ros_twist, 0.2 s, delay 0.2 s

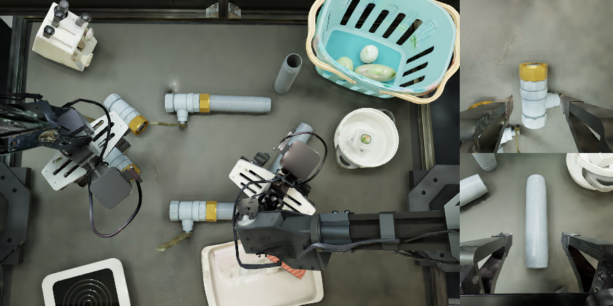R 91 -116 49, 53 -35 -78, -56 -83 -1, 58. L 99 206 65, -13 -12 -98, -68 73 0, 52. Camera 15 -5 734, 15 -2 -99, 1 -100 2

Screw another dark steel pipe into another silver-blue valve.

right_twist: {linear: {x: 0.003, y: 0.004, z: -0.002}, angular: {x: 0.00, y: 0.00, z: 0.00}}
right_gripper: {position: 0.059}
left_twist: {linear: {x: 0.000, y: 0.000, z: 0.002}, angular: {x: 0.00, y: 0.00, z: 0.00}}
left_gripper: {position: 0.052}
